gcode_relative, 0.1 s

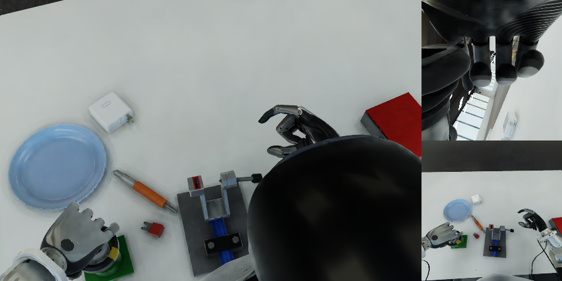R 278 -90 128, 7 100 1, -99 7 -9, 43, tips -8 -63 138, -9 -120 135, 5 -76 88, 19 -80 85, 30 -85 75. L 195 217 78, 15 14 -98, 64 -77 -2, 69, tips -10 57 138, -10 141 132, 7 79 84, 22 81 85, 36 82 77. Camera -32 94 714, 48 -14 -86, -27 -96 0

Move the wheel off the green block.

T1 G91 G1 X9.7 Y10.8 Z8.9 A-2.5 B-4.5 C-0.3 S67.2
T1 M100 (thumb) -1.2 3.2 0.3
T1 M100 (index) -1.5 -3.9 -0.4
T2 G91 G1 X5.5 Y-10.0 Z6.0 A-3.4 B2.9 C2.7 S49.6
